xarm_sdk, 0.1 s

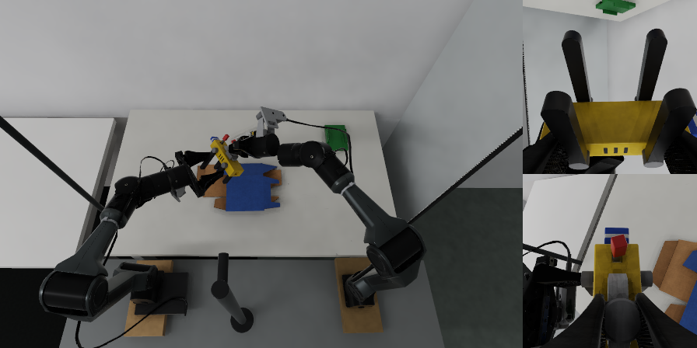R 302 51 305, 26 78 -58, 40 -63 -67, 24. L 271 116 272, 53 -82 -24, 84 54 0, 68. Camera -160 -27 1014, 48 1 -88, 3 -100 0
right.set_servo_cartesian([302.0, 50.6, 304.6, -130.7, -28.0, 3.6])
right.set_gripper_position(214)
left.set_servo_cartesian([270.6, 116.4, 271.9, 179.7, 76.0, 122.5])
left.set_gripper_position(612)

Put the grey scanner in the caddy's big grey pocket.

right.set_servo_cartesian([300.2, 49.7, 304.4, -130.9, -27.9, 3.9])
right.set_gripper_position(168)
left.set_servo_cartesian([270.5, 116.1, 271.9, 181.0, 76.0, 124.0])
left.set_gripper_position(365)
